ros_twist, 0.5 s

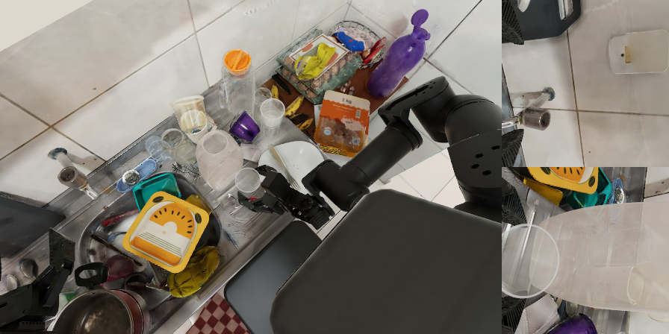R 343 -83 177, 79 18 -58, 25 -97 5, 77. L 480 329 441, 92 -28 -26, -29 -96 1, 95. Camera 175 43 925, 24 -22 -95, -67 -75 0

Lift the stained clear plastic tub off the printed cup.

right_twist: {linear: {x: -0.014, y: -0.004, z: 0.011}, angular: {x: 0.00, y: 0.00, z: 0.00}}
right_gripper: {position: 0.084}
left_twist: {linear: {x: 0.000, y: 0.000, z: 0.000}, angular: {x: 0.00, y: 0.00, z: 0.00}}
left_gripper: {position: 0.095}
